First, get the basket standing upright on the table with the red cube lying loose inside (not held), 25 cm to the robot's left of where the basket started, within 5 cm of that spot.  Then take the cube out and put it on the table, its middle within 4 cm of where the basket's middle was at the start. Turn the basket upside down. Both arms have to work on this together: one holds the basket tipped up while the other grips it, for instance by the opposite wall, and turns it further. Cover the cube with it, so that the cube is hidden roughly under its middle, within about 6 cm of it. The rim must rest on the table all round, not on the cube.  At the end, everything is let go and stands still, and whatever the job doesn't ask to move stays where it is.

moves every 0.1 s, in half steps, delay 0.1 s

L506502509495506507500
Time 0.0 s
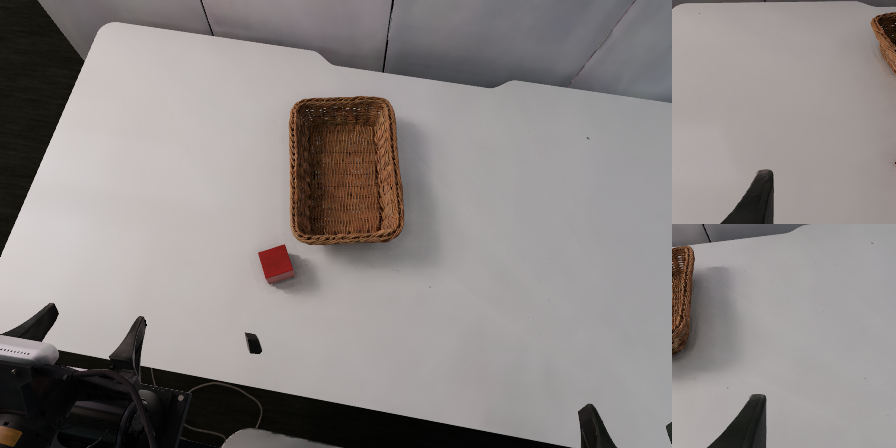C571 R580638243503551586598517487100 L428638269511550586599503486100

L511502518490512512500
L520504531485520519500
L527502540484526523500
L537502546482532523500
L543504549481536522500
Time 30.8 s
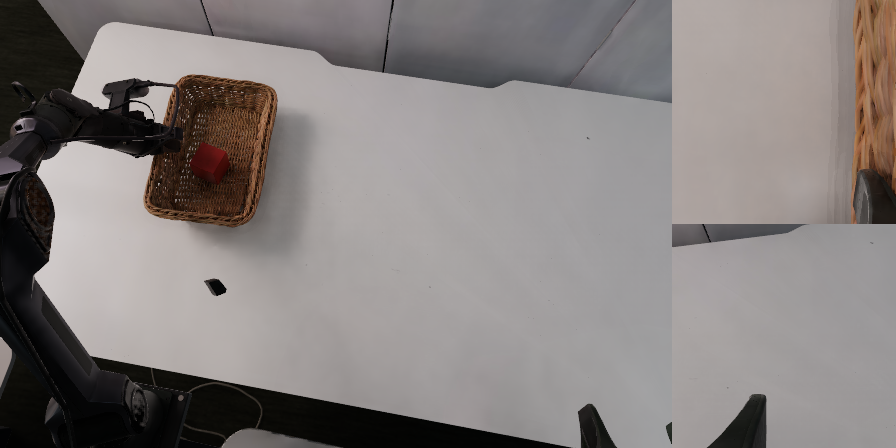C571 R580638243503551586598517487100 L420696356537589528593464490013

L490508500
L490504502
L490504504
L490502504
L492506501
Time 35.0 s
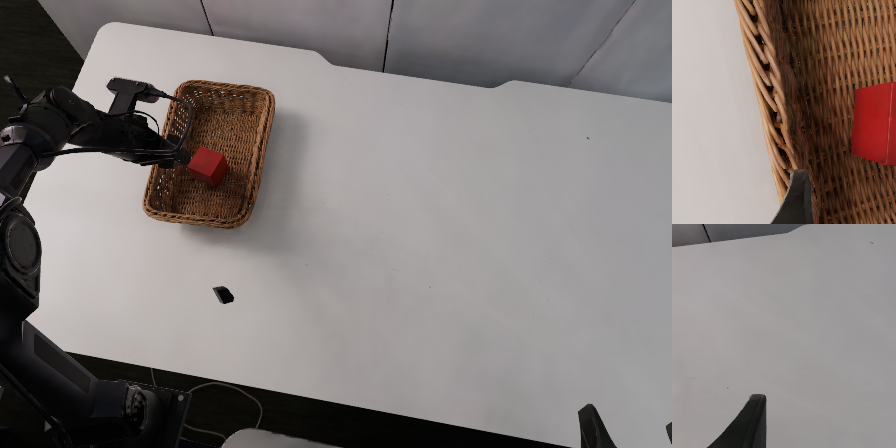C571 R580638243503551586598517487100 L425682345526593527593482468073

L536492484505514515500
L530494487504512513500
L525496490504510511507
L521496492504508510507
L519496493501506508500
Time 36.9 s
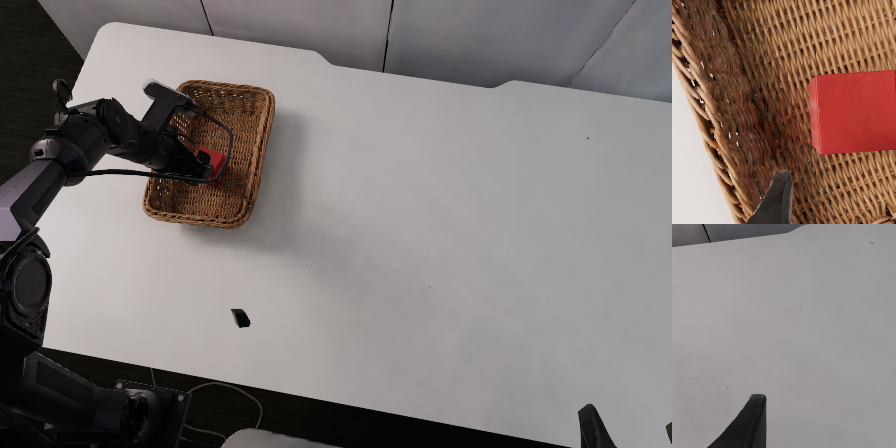C571 R580638243503551586598517487100 L434679341515595529589499455085

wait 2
L505528507498496500500
L513554516498490500500
L516574522498488500500
L514576520500490500500
L509566519500494500500
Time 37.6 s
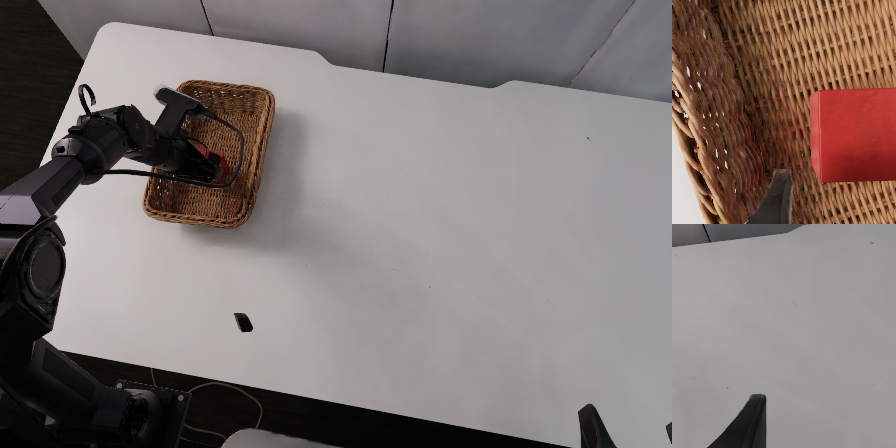C571 R580638243503551586598517487100 L437688343513595529591500459085

L507550515
L506540513
L506532513
L506528513
L506522513
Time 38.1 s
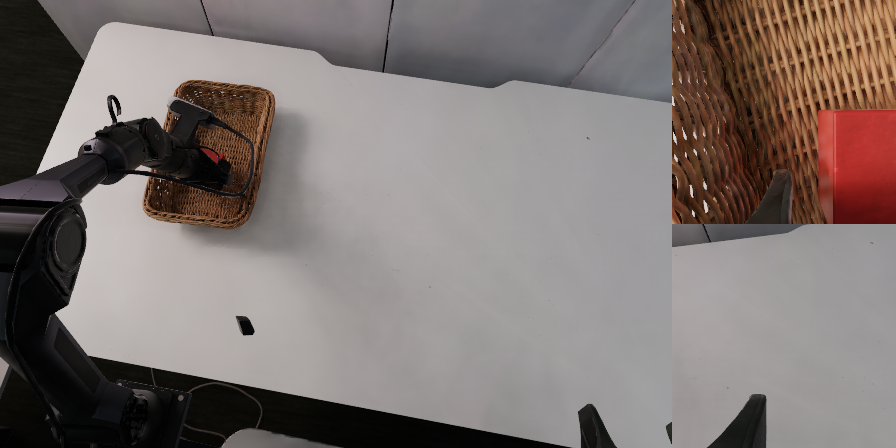C571 R580638243503551586598517487100 L437697345512595528592500460085

L506512513
L504510513
L505510515
L505512515
L505512515
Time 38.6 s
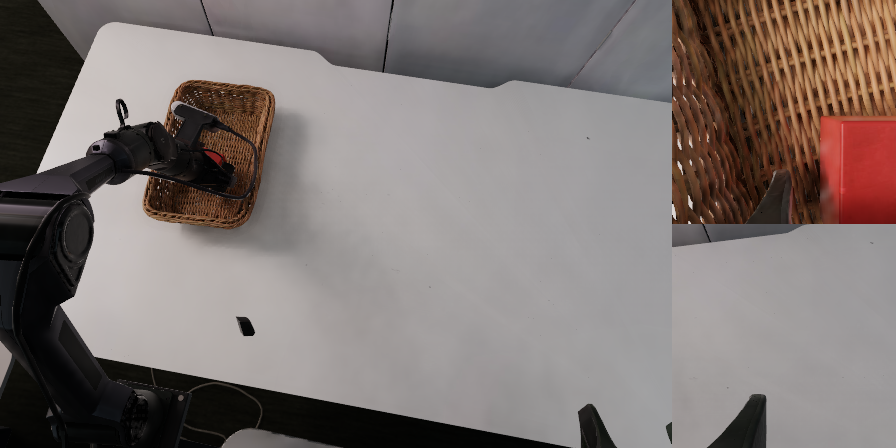C571 R580638243503551586598517487100 L438700345512595528592500461085

L504506513502498498460
L504500511502498498460
L504498511502500498463
L504498511502500498483
L504498510502500500485
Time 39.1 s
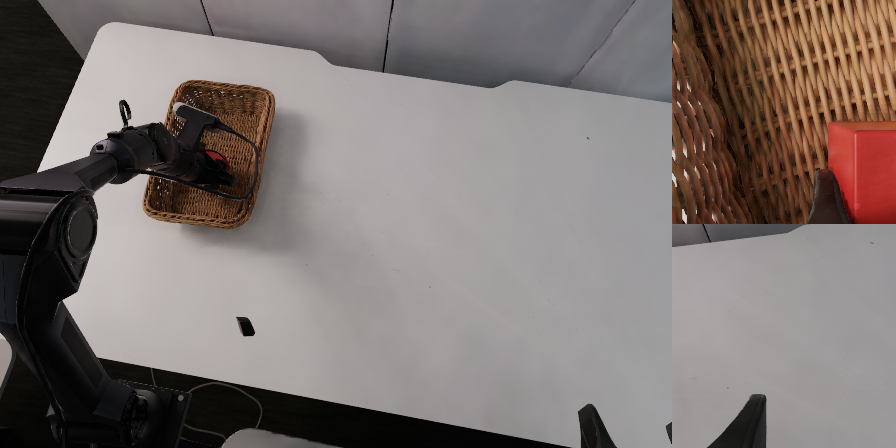C571 R580638243503551586598517487100 L438702346512595528592499461050

L504498510502500500485
L502498510502500500485
L502498510
L502498510
L502498510
L502498510
L502498510
L501498508
L501498504
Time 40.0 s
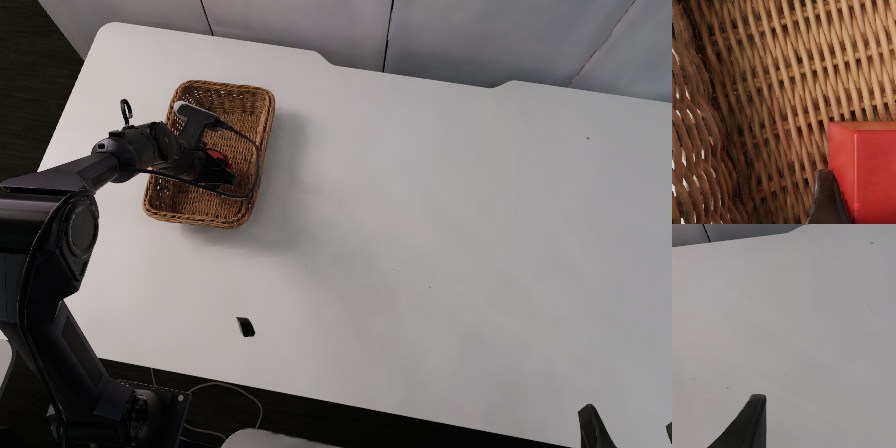C571 R580638243503551586598517487100 L438702347512595529592500461049

hold
hold
L504472501
L508444501
L524408500
L536384500
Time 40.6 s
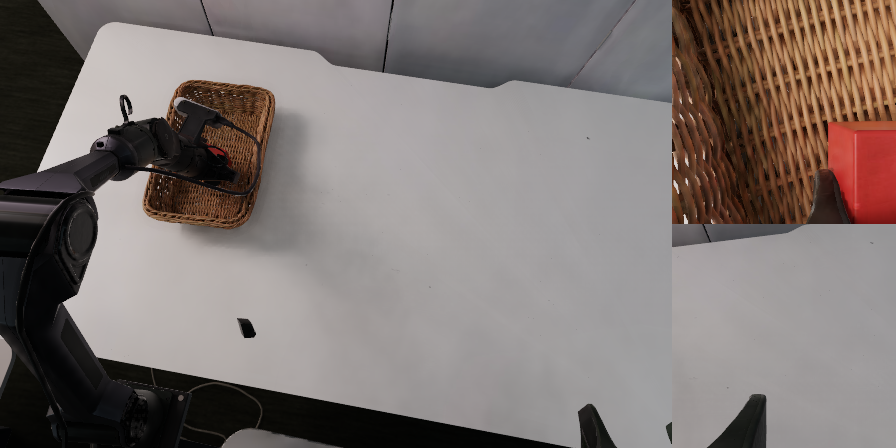C571 R580638243503551586598517487100 L439698347512595529592499462049

L556406496500498500490
L570436494
L578460490
L582476492
L582482494
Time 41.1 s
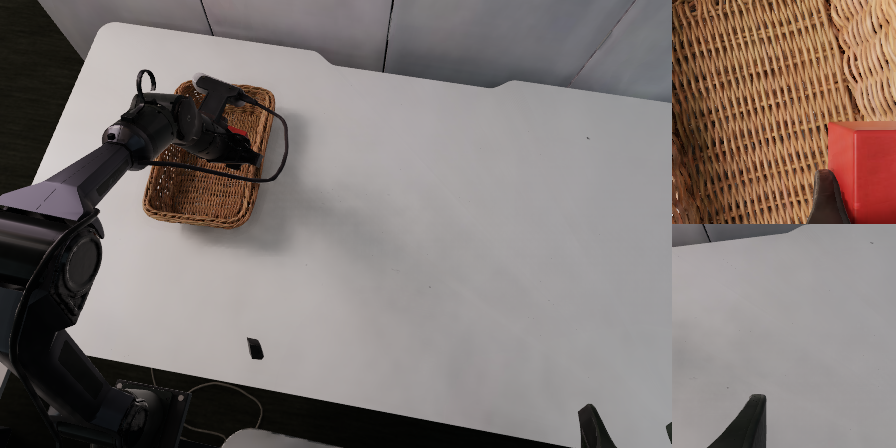C571 R580638243503551586598517487100 L453683347512595529592500462049

L584490495
L554496495
L554500495498496500490
L562498495
L576498495
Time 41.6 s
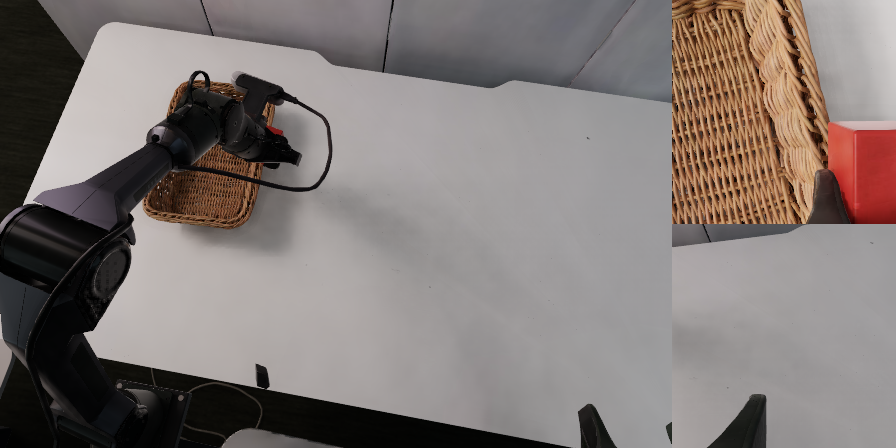C571 R580638243503551586598517487100 L470682347512595530593500463049

L554498495
L554498495
L560500498
L577500497
L554498495
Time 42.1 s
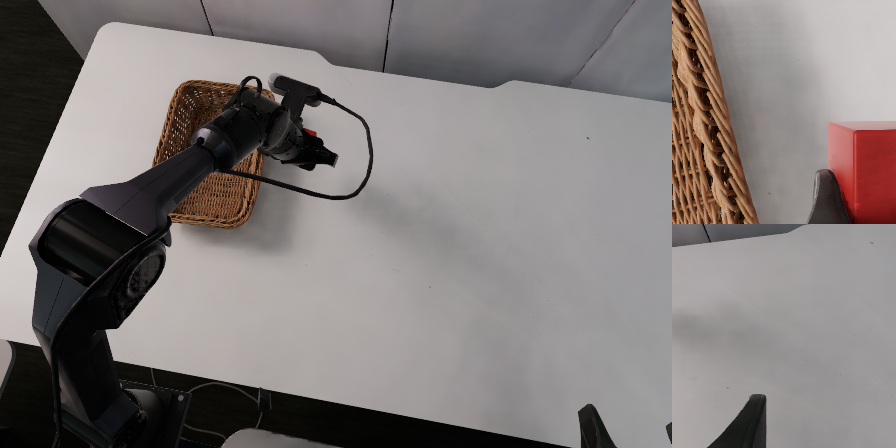C571 R580638243503551586598517487100 L483683347512595530593500463049

L550512495
L552526497
L562534497500496502490
L550550495
L534560498
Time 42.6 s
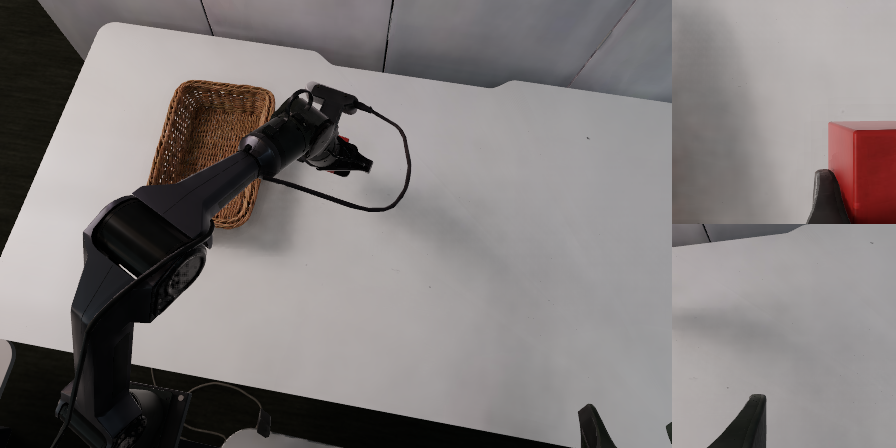C571 R580638243503551586598517487100 L496688346511595529593500464049

L521562502
L513542506
L511532506
L509526505
L507526505
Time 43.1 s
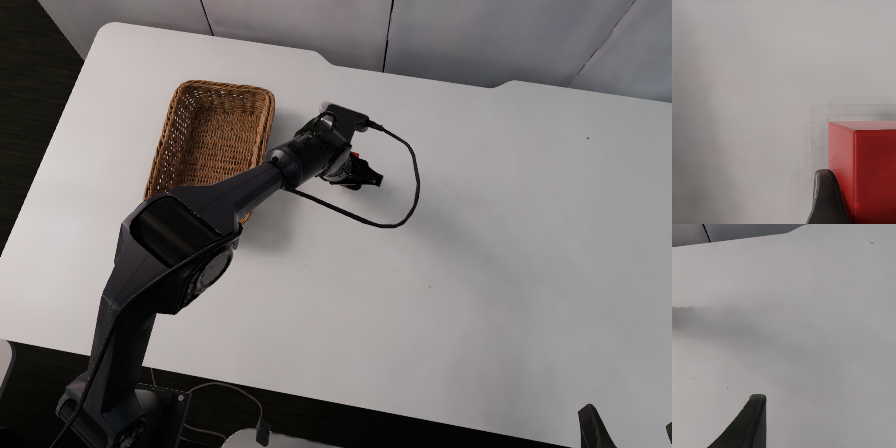C571 R580638243503551586598517487100 L500699345510595529594501465049

L505524503
L504520501
L502512502
L500510500
L500512500
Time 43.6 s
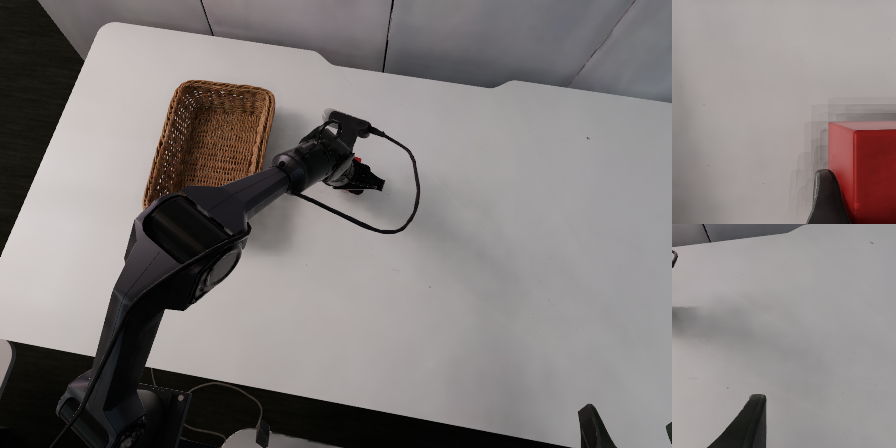C571 R580638243503551586598517487100 L501704345510595530594501465049

L498514500
L498518498
L498514498
L496508499498500500531
L495508497498500500531
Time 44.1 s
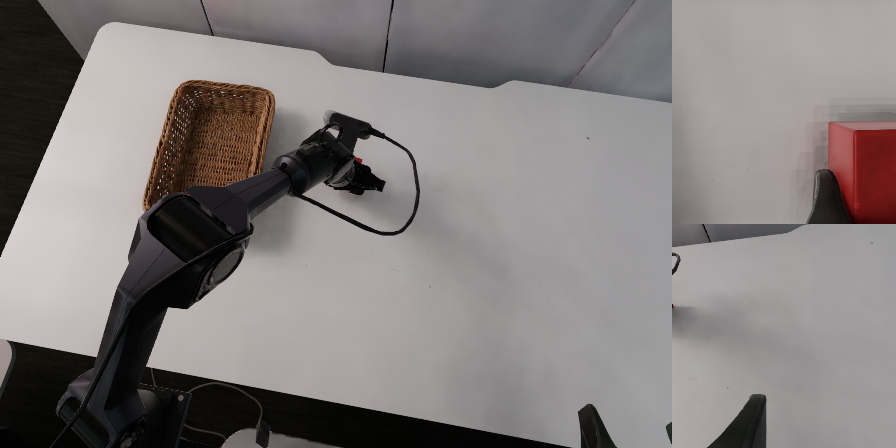C571 R580638243503551586598517487100 L501706346511595530594501465058

L495506495498500502521
L495504497
L495504497
L495504497
L495504497
L495504497
L495504497
L495504497
L495502497
L495502497
L495504497
L495502497
L495502497
L497502496
L495502497
L495502497
L497502496
L495502497
L495502497
L497502496
L497502496
L495502497
L495502497
L495502497
L497502496
L497502496
L498502498
L497502496
L498502498
L498502498
L498474498
L498444498
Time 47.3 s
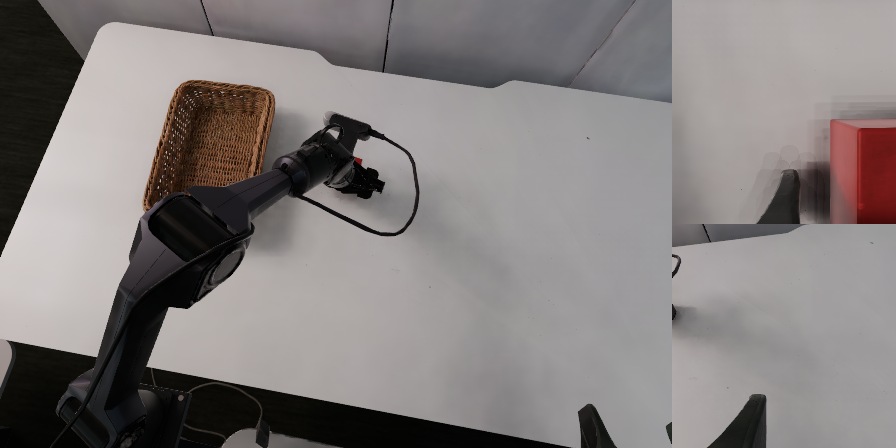C571 R580638243503551586598517487100 L501706346510595530594501465079

L477412498501498506500
L459388499506494509500
L439406501509488517491
L418438498510484523491
L408466494508482525495
